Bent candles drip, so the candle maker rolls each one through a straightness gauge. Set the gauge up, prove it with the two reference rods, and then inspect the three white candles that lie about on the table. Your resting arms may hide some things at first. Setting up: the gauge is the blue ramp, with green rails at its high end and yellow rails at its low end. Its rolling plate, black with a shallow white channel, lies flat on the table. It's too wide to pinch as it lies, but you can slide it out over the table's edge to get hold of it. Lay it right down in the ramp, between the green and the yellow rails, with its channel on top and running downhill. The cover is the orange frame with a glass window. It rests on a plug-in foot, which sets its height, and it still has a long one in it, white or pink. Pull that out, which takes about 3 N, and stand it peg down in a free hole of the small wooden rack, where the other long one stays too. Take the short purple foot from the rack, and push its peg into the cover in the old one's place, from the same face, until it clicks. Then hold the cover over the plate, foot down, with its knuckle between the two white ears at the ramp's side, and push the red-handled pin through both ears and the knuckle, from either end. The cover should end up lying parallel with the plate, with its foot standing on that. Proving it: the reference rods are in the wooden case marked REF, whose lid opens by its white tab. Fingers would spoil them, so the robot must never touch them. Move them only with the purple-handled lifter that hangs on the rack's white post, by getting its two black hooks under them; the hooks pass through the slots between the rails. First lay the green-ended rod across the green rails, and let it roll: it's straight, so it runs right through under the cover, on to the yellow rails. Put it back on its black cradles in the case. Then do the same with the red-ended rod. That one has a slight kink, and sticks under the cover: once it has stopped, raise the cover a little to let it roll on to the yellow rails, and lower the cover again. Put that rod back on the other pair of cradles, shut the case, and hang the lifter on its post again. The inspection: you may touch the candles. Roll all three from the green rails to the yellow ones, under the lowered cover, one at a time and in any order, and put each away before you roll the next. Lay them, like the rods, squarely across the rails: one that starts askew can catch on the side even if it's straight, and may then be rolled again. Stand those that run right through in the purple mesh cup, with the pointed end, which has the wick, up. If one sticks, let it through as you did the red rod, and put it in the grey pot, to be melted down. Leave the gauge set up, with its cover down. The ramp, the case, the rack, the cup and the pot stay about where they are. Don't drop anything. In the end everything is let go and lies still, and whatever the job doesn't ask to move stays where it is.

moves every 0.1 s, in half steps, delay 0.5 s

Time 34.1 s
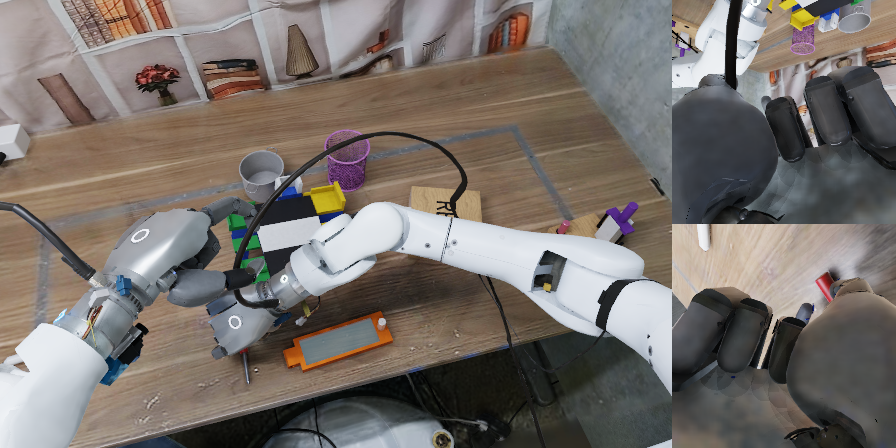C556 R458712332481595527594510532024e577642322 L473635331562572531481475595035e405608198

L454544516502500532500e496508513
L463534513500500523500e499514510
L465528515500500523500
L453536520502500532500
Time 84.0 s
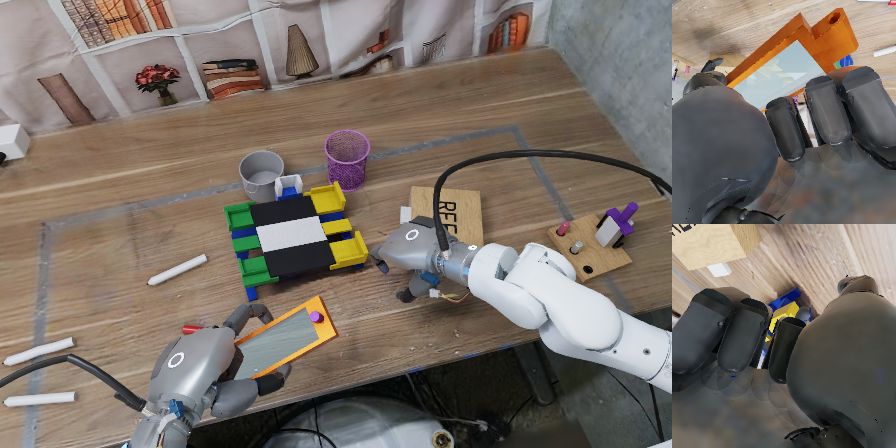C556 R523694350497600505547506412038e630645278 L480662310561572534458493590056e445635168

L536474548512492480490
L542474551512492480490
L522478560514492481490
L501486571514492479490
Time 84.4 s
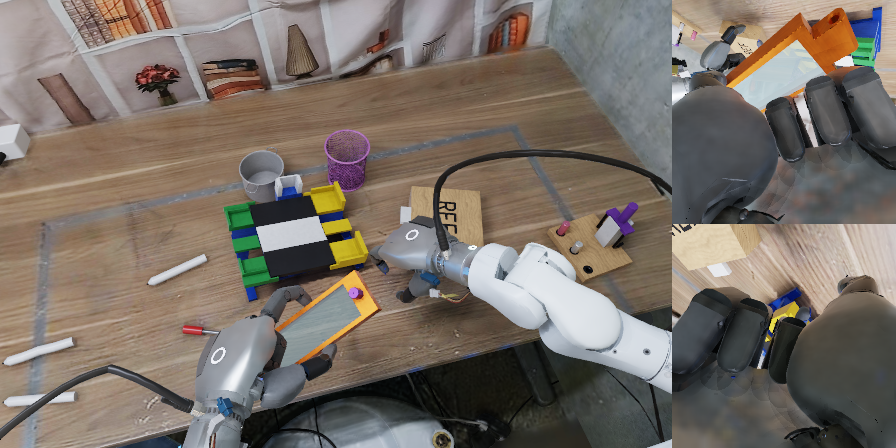C556 R523694350497600505547506412038e630645278 L494655313566562542451492587056e451640170

L490494574514490481490
L481496574513492483490
L476500572513494485490
L466502567511494489490
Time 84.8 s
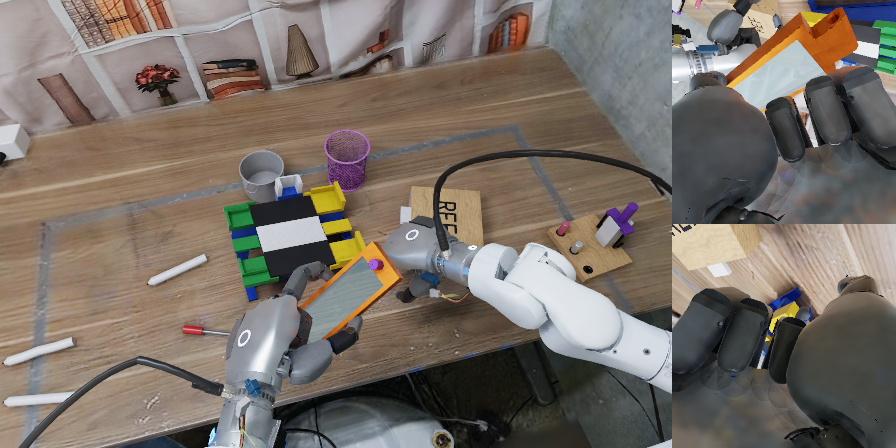C556 R523694350497600505547506412038e630645278 L500652320570552549447492584056e456648175

L477498545508496492490
L481498536506496493490
L484498535506496493490
L482498534506496493490
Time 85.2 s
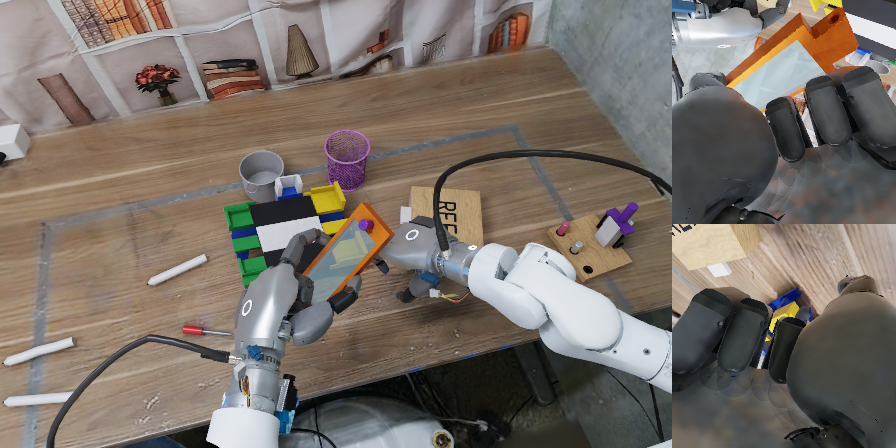C556 R523694350497600505547506412038e630645278 L499652335574536557441494581056e462658186

L486496527505496495490
L488496521505498495490
L491496518
L489498518503498497490
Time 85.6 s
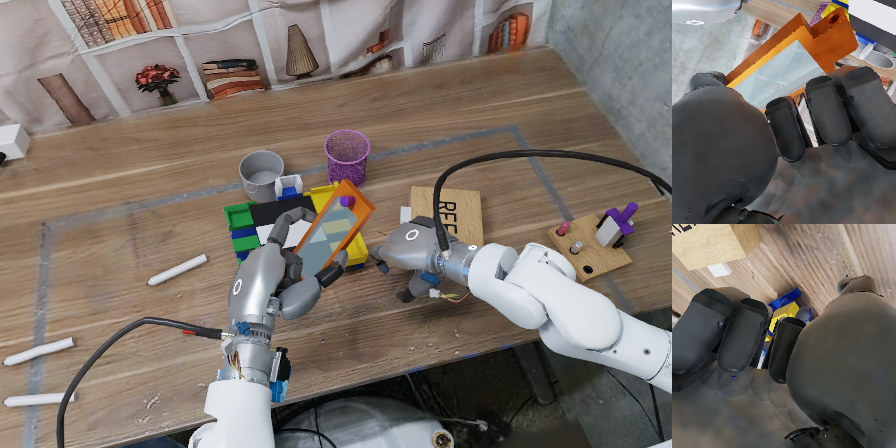C556 R523694350497600505547506412038e630645278 L495653344575529560439494579056e463662194

L491496516
L492496514503498497490
L492494514
L495494509
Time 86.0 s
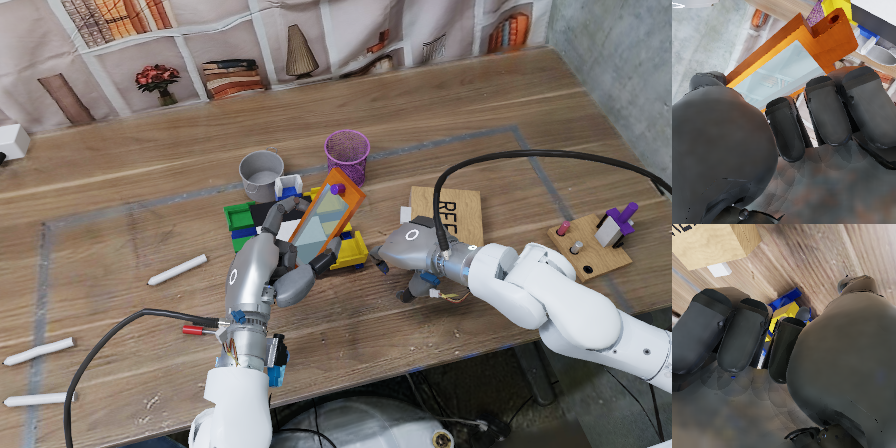C556 R523694350497600505547506412038e630645278 L493653349575525562438494578056e464664198

L497494503
L498496501
L498496501
L499494502
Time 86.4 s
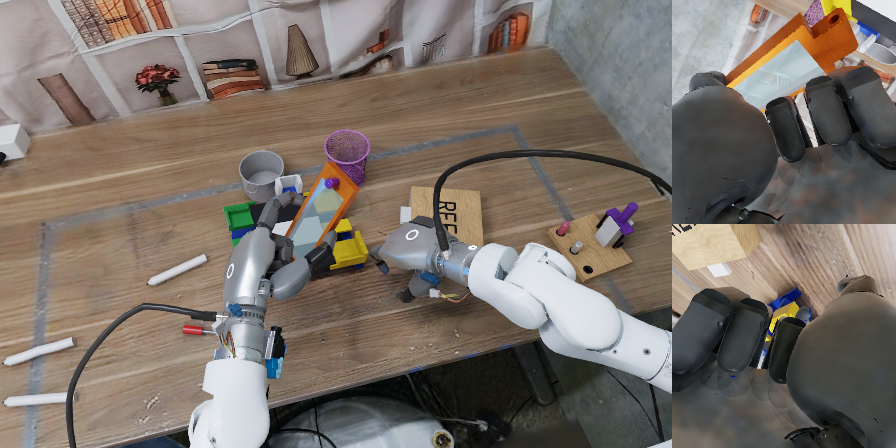C556 R523694350497600505547506412038e630645278 L491654352575523563437494577056e464665201

L500494500
L500494500
L500494500
L500494500
L500494500
L500494500
L500496500
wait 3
R488488505492498514506
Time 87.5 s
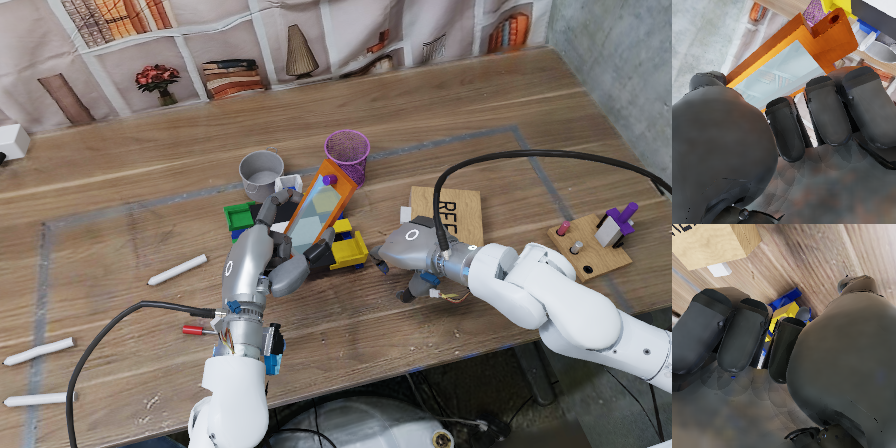C556 R523694350497600505547506412038e630645278 L491654353574522563437494577056e464666202

R477474508482494528506
R484468520481494530508
R487468525481496530506
R485470525481496530508
R483468524481494530507
R481468524481494530508
